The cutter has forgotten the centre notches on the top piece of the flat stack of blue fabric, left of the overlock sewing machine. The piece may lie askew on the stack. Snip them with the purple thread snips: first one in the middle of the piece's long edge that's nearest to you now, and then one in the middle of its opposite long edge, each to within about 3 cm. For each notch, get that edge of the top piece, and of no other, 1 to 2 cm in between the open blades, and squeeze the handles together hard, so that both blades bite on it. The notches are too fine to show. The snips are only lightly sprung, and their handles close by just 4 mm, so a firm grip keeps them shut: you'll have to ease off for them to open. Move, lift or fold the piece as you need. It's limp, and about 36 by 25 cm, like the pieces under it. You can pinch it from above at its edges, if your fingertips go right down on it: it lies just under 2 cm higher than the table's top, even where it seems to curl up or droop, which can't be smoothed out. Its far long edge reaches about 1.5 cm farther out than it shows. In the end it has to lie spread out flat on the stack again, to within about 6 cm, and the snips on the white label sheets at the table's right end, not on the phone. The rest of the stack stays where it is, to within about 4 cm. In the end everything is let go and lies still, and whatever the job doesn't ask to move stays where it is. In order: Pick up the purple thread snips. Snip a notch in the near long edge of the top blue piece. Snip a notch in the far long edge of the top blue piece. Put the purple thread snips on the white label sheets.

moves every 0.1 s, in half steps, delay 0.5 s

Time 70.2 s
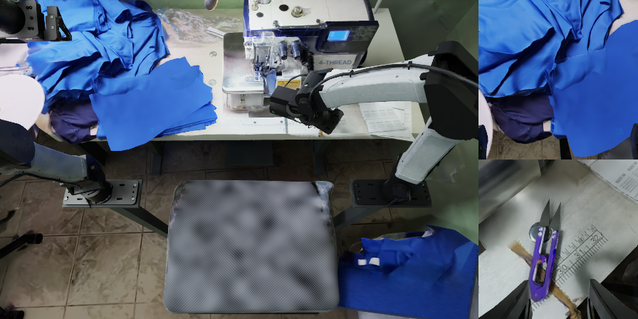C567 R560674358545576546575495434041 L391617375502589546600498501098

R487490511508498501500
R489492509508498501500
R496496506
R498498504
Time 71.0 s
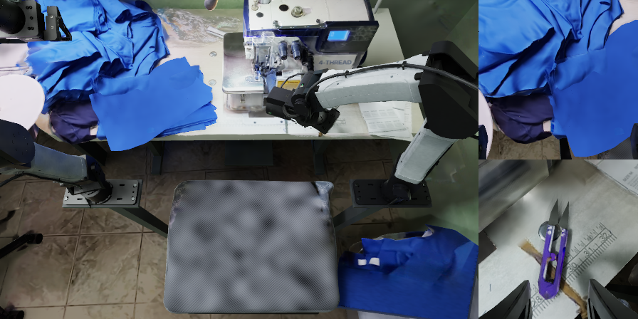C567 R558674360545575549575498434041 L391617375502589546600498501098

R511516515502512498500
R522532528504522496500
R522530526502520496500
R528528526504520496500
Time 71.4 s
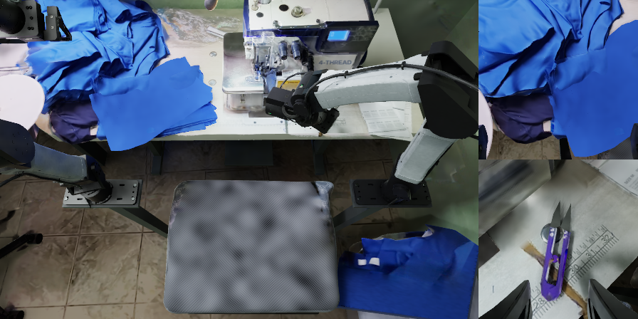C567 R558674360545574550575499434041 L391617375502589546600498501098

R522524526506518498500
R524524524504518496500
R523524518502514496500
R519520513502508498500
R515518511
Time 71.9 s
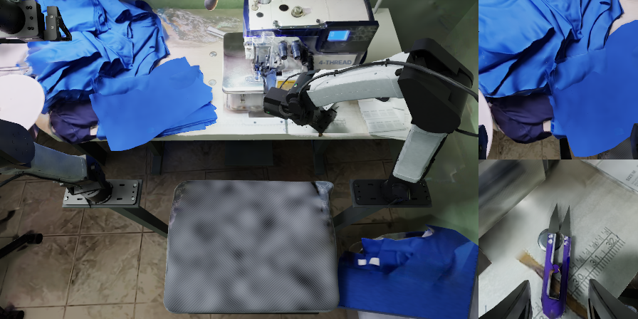C567 R560679363550573547569498428041 L391617375502589546600498501098

R518514505
R522516500496502496500
R522520498496502496500
R524518496494502494500
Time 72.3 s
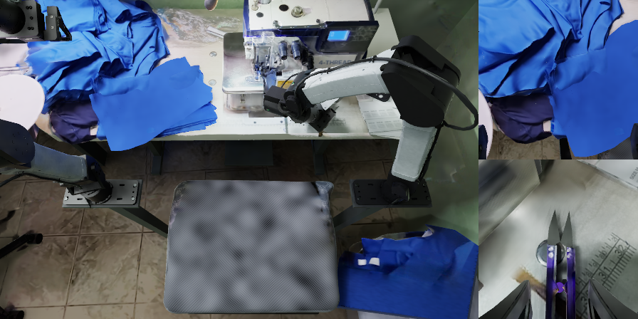C567 R561683366554571545565499424041 L391617375502589546600498501098

R527520492493502491500
R527522492493502491500
R525522492492502493500
R525520490492502493500
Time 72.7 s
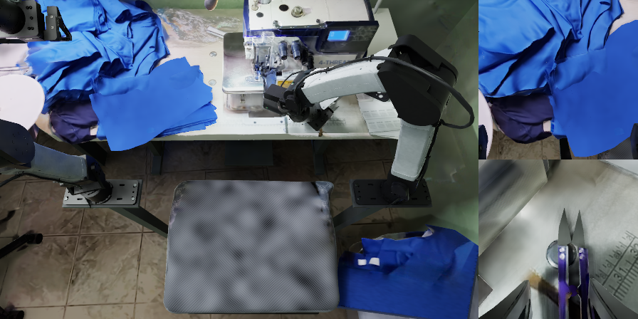C567 R560684368553571546564503423041 L391617375502589546600498501098

R525520488490502495500
R525522486490502495500
R525522486490502495500
R525522486488502495500
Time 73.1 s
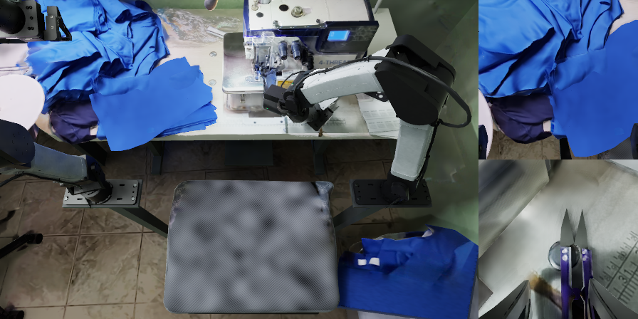C567 R561685369553570547564503423041 L391617375502589546600498501098

R523522484488502495500
R521520484488504497500
R519520483488504497500
R519522483488504497500
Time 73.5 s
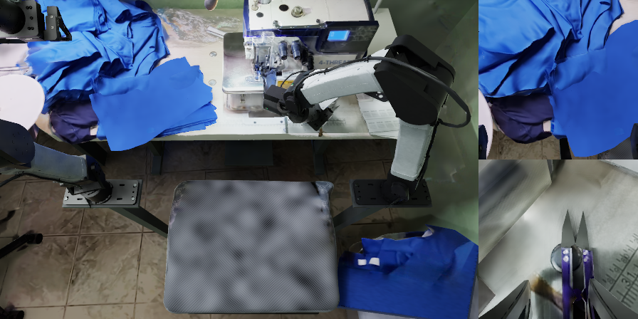C567 R561685369553569548564504423041 L391617375502589546600498501098

R517520483488504499500
R515520483488504499500
R513520485488504499500
R513518485488504499500
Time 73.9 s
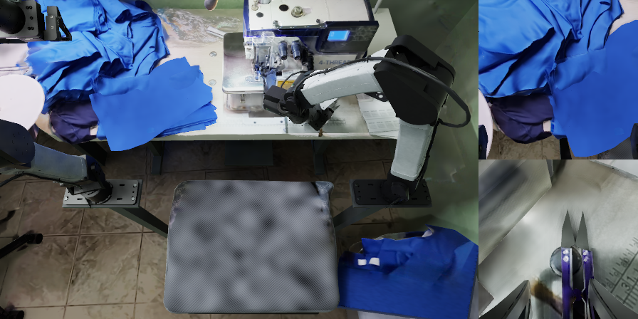C567 R562685370554568549565504424041 L391617375502589546600498501098

R511518485488504499500
R503502490488504499500
R492486497490504501500
R496486498492504503500
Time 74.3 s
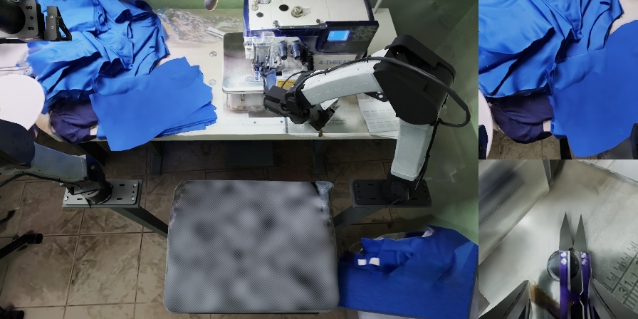C567 R562685370555568549565503424041 L391617375502589546600498501098

R496482506
R508484503
R512482501
R512484503
R506484504
R502482506
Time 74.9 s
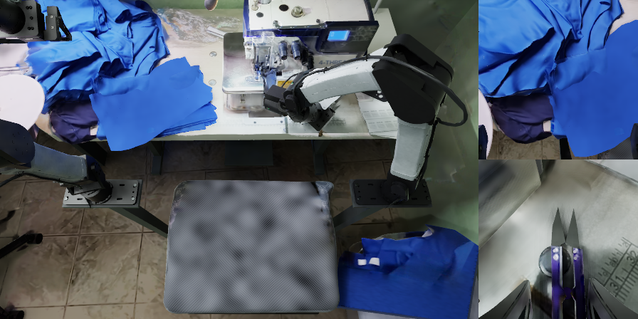C567 R563685368556570544563498422041 L391617375502589546600498501098

R500480506
R500478504
R500478504
R500478504
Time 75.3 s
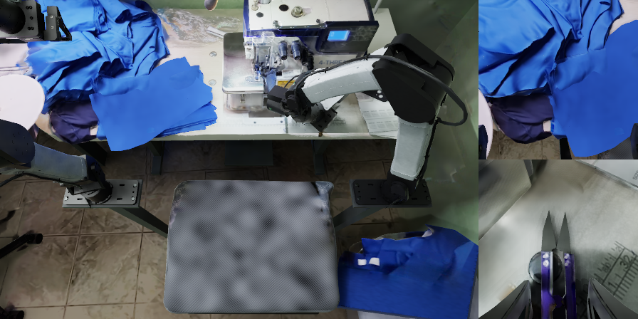C567 R565686368557570542562497422041 L391617375502589546600498501098

R498478506
R498482506
R500490504
R500494502
hold
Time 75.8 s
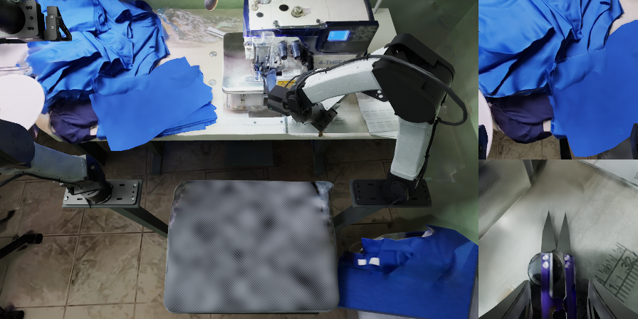C567 R565686368557571543562497422041 L391617375502589546600498501098

hold
hold
R502502500
R502508500
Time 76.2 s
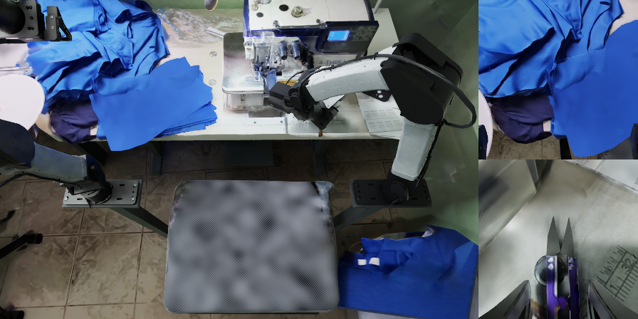C567 R565684369555571544563500422041 L391617375502589546600498501098

R504512498500502498500
R504514498
R504518498
R506522498
R508522497
R508518495496502496500
R506516496496502494500
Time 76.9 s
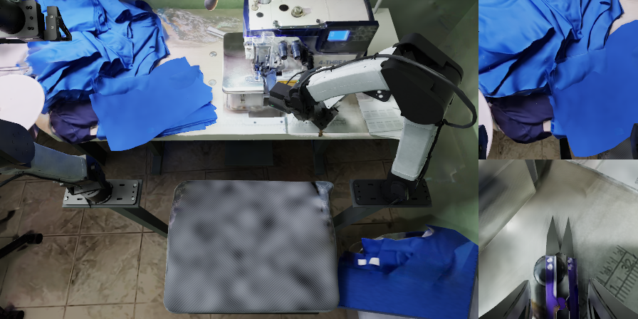C567 R565684368555571544563500422041 L391617375502589546600498501098

R506516496496502496500
R504516496
R504516496
R506516494496502496500
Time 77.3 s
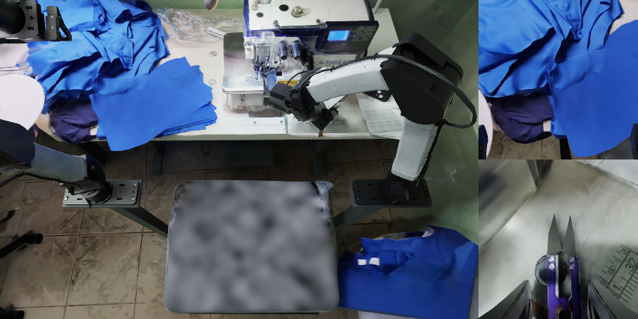C567 R565685369554572544563501422041 L391617375501589546600498501098

R504512496
R502506498
R500504498
R500504498
R500504498
hold
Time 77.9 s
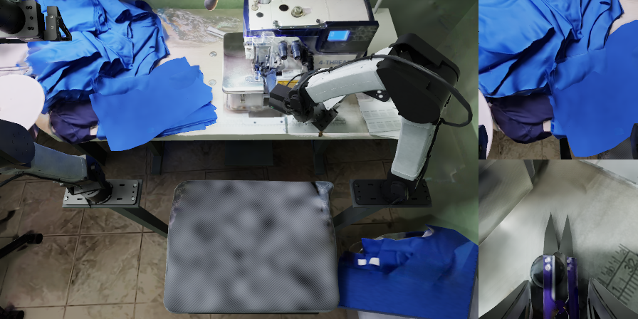C567 R565687368555571543563499422041 L391617375501589546600498501098

hold
hold
hold
hold
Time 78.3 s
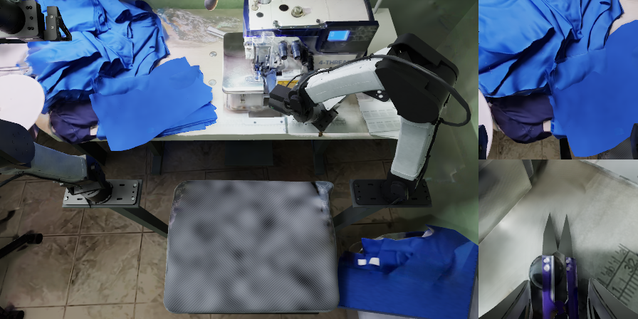C567 R565687368556571543562499422041 L391617375501589546600498501098

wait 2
R500504498498500500460
R500504498498500500460
R500504498498500500482
R498504498498500500482
R500504496498500500482
R500504498
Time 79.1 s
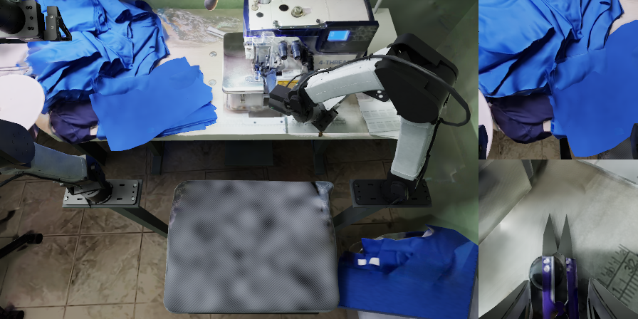C567 R565687369556570544562500422018 L391617375501589546600498501098

R500504498
R500504496
R500504496
R500504498
R500504498
R500504496
R500504496
R493478483500494506490 L512510495498506502495
R488452469503486510490 L523522488494512504495
R485430459505482514490 L531528482494516506500
R461416457510474525490 L542530479496522506494
R443416462516470533490 L546530475495526508494
R458440473512478523490 L534518480497520508500
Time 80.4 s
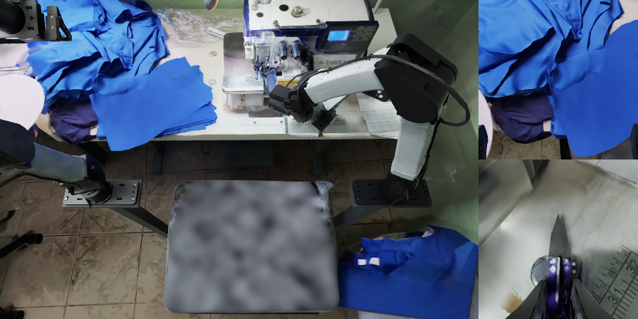C567 R565687369556570544562500422019 L391617375502589545600498501096

R450456472510476525490 L534522480497522508493
R440464470512474529490 L538528479497524508494
R450466474510478525490 L531520482498520506500
R446460474510476527490 L533520482497520508494
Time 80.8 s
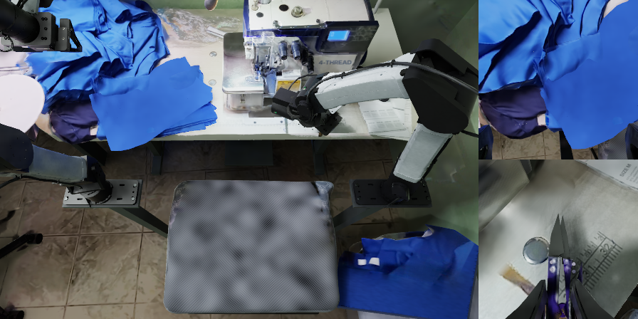C567 R561679361544575550570507429019 L397624372505592538600498491089

R438462471512474531490 L538526479495524508494
R448462476510478525490 L531522482498520506500
R446460472512476527490 L531524482498520506494
R438460469514474531490 L538528481497522508494
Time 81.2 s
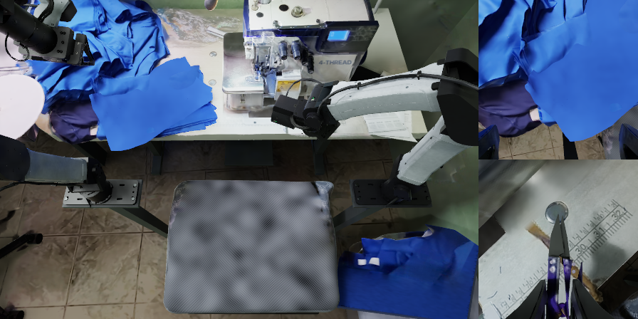C567 R554676356530578556575517436019 L402629369506594534598500482083

R452462474512478525490 L531520482498518506500
R450458472510478527490 L531522482498518506493
R440458468512474531490 L536528481496520506493
R452460472510478525490 L529522482498516506500
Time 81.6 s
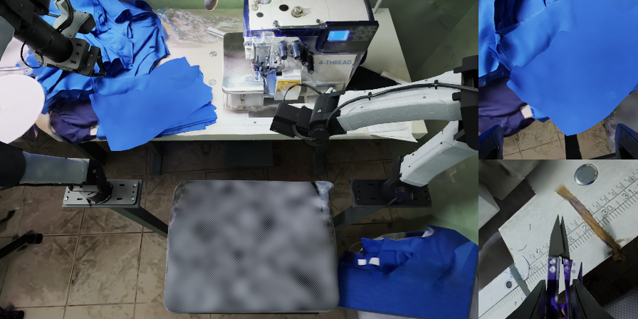C567 R544674351512579560579530446019 L408634366507596529596502471074

R450462472510476525490 L531524482496518506494
R440464474512474531490 L538530481496520506494
R450464474512478525490 L529526484496516504500
R450466476512480523490 L529528484496514504494
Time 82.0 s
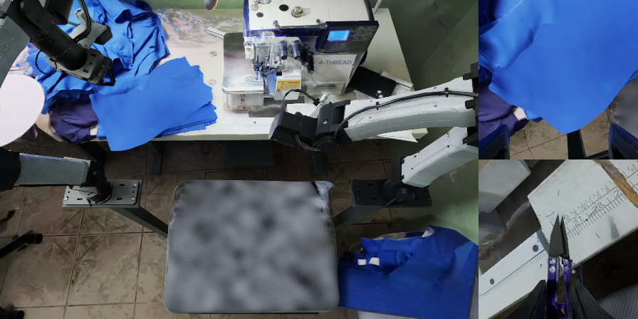C567 R534673346491577563579544457019 L414640363507597523591503459065

R435466479512482531490 L535532485494516506494
R445470482510484527490 L531528484494516506500
R447484482510488523490 L531532484492516505494
R437494483510488525490 L535534483494516506494
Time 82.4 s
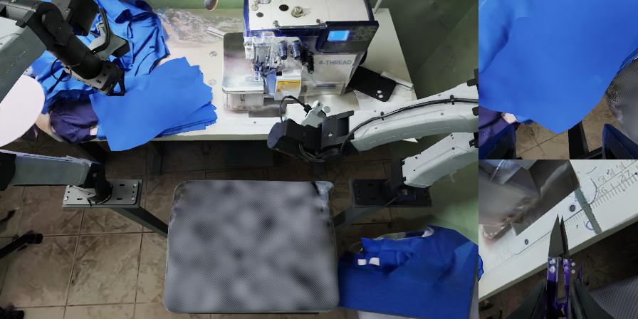C567 R525671341474573563576556468019 L420645360506598519586504449060

R441494484508490523490 L533532484492516505500
R443498488509490521490 L531534484492516505494
R433494487510490527490 L531536484492516505494
R437496485508490523490 L529534484492516505500
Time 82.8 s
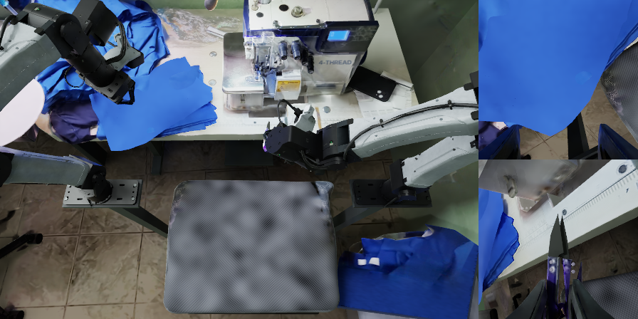C567 R514668339457564563567570475019 L425649358506599515581504441051

R437500483509490521490 L525540486492516505494
R427494485510488527490 L521546488494516506494
R431490485508490527490 L517544487494516506500
R425490482508488527490 L511550489492516505494
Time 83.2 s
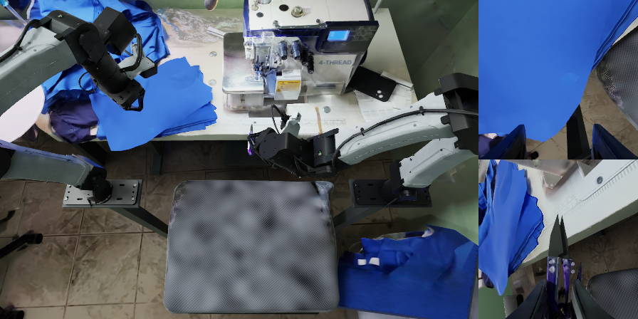C567 R502669337443553563553582479019 L430655355504599510574504433043

R411478481510488533490 L508556495492518503494
R413474482510488531490 L505554492492518503500
R415478484510490529490 L503556492492520503495
R409476487510490533490 L503560492492522503495
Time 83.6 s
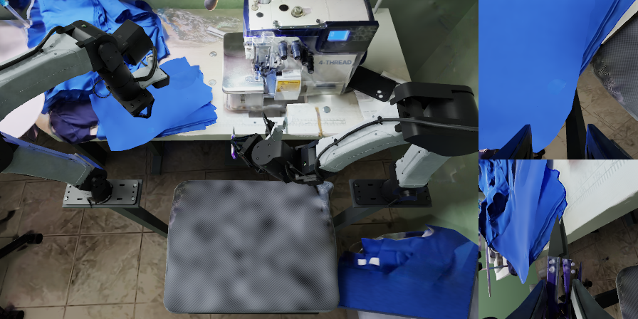C567 R492673336434543561542589484019 L434662353502600506569503428038

R417476488508490531490 L503554492492520503500
R420482492510492531490 L501534490492514503500
R420480498510494533490 L502512494496510500500
R424482500510496529490 L504504496498508500500
